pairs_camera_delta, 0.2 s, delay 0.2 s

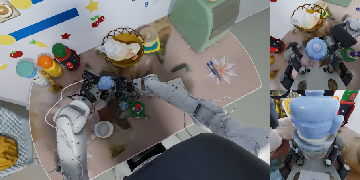R -155 -10 869, -100 6 4, -5 -97 25, 102. L -149 -38 785, 40 -62 68, 89 44 -12, 104. Camera 914, 0 -26 -97

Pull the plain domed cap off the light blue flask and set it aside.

R: position x=+0 y=+0 z=+0 grip=-41 | L: position x=+3 y=+3 z=+14 rotation rx=-0.2 ry=+0.1 rz=+0.1
